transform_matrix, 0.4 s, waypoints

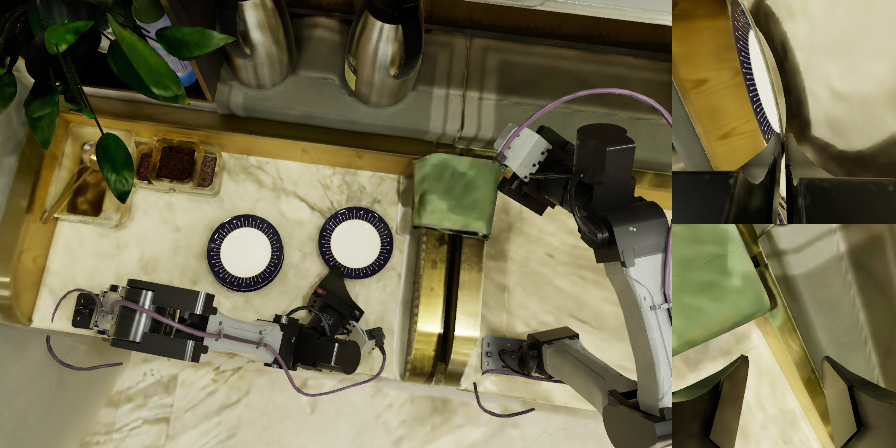R 293 -303 255, 59 39 -71, 79 -44 43, 60. L 123 -6 22, 80 -41 -43, -39 19 -90, 3. Camera -42 -21 1087, 24 3 -97, 11 -99 0
right matrix: 0.145 0.791 0.594 0.293 0.812 -0.438 0.385 -0.303 0.565 0.426 -0.706 0.255; gripper: 0.060
left matrix: -0.453 -0.389 0.802 0.123 -0.891 0.192 -0.410 -0.006 0.005 -0.901 -0.434 0.022; gripper: 0.003

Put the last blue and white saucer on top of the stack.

right matrix: -0.175 0.767 0.618 0.292 0.827 -0.226 0.515 -0.264 0.535 0.601 -0.594 0.262; gripper: 0.058
left matrix: -0.401 -0.405 0.822 0.124 -0.916 0.182 -0.357 0.014 -0.005 -0.896 -0.444 0.072; gripper: 0.000
